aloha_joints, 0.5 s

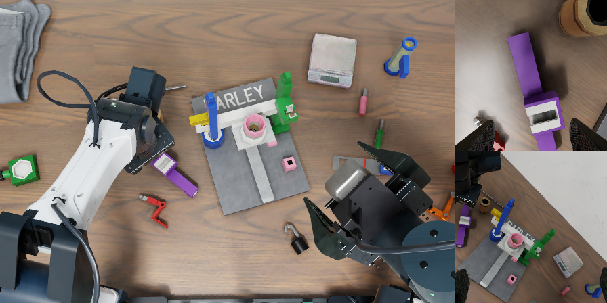R joints 65 49 82 -64 30 -10, 164 -95 414, 77 46 -45, 63 -65 41, 90. L joints -14 93 63 -51 -5 -50, 309 194 99, 17 5 -98, 61 -79 6, 50. Camera 22 38 925, 33 0 -95, 0 -100 0
[-0.243, 1.624, 1.098, -0.891, -0.083, -0.880, 0.55, 1.135, 0.861, 1.430, -1.117, 0.516, -0.183, 0.99]

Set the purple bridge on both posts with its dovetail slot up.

[-0.145, 1.834, 1.271, -0.990, -0.002, -1.008, 0.56, 1.142, 0.876, 1.470, -1.131, 0.538, -0.178, 1.00]
